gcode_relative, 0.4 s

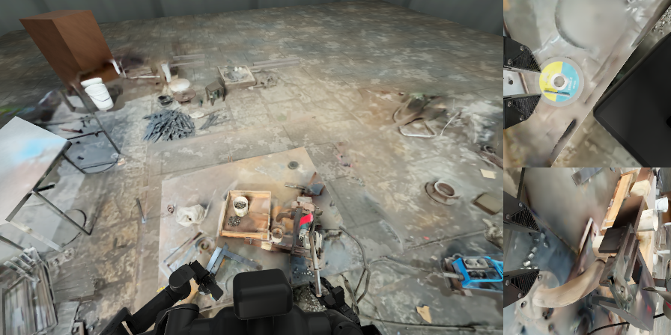R 249 -295 107, 78 36 -51, 42 -91 0, 47. L 250 244 42, -4 -6 -100, -73 69 -1, 28. Camera -62 7 1299, 68 0 -73, -3 -100 -3

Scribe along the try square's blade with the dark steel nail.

T1 G91 G1 X-2.1 Y3.2 Z-8.4 A0.1 B0.1 C0.2 S41.8
T2 G91 G1 X-7.2 Y0.9 Z-2.0 A1.2 B-0.5 C-5.5 S27.5
